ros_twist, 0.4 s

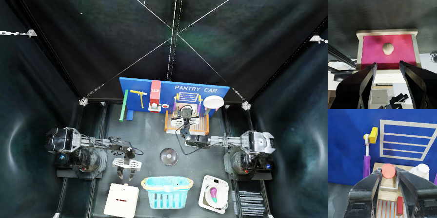R 257 -84 266, 95 7 -30, 8 -100 5, 19. L -106 227 107, -57 8 -82, -13 -99 -1, 35. Camera -231 66 1244, 45 -4 -89, 1 -100 5

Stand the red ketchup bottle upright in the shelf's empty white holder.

right_twist: {linear: {x: 0.025, y: 0.001, z: 0.011}, angular: {x: -0.07, y: 0.73, z: 0.12}}
right_gripper: {position: 0.000}
left_twist: {linear: {x: 0.000, y: 0.000, z: 0.000}, angular: {x: 0.00, y: 0.00, z: 0.00}}
left_gripper: {position: 0.037}
